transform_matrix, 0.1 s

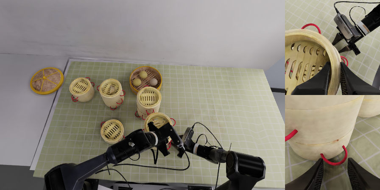R 268 -154 21, 37 78 -51, 90 -43 0, 36. L 235 -79 233, 28 -50 -82, -87 -50 1, 14. Camera 76 19 926, 46 2 -89, 7 -100 1
right matrix: 0.223 0.903 0.368 0.268 0.459 -0.430 0.777 -0.154 0.860 -0.004 -0.510 0.021; gripper: 0.036
left matrix: 0.410 -0.869 0.277 0.235 -0.714 -0.495 -0.496 -0.079 0.568 0.005 -0.823 0.233; gripper: 0.014

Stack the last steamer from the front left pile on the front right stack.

right matrix: 0.222 0.903 0.368 0.268 0.460 -0.430 0.777 -0.154 0.860 -0.003 -0.510 0.021; gripper: 0.000
left matrix: 0.416 -0.865 0.280 0.229 -0.717 -0.501 -0.484 -0.092 0.559 0.001 -0.829 0.222; gripper: 0.000
